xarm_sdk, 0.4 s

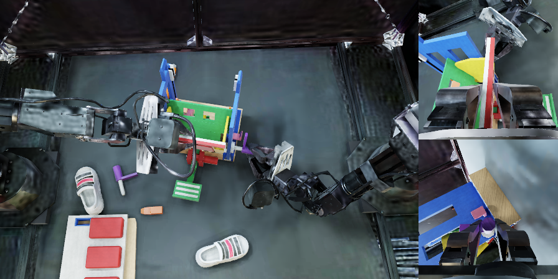R 57 -123 67, 69 65 -30, -49 11 -87, 17. L 42 27 194, 10 -76 -64, -94 14 -31, 11. Camera -231 -17 837, 39 0 -92, -3 -100 -1
right.set_servo_cartesian([56.6, -122.7, 67.1, -109.3, 23.4, -54.5])
right.set_gripper_position(235)
left.set_servo_cartesian([42.1, 27.5, 193.7, -154.0, -44.4, -117.4])
left.set_gripper_position(148)

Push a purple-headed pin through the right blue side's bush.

right.set_servo_cartesian([59.5, -119.9, 64.6, -109.2, 22.8, -55.1])
right.set_gripper_position(0)
left.set_servo_cartesian([42.3, 27.4, 194.3, -154.2, -44.3, -117.2])
left.set_gripper_position(0)
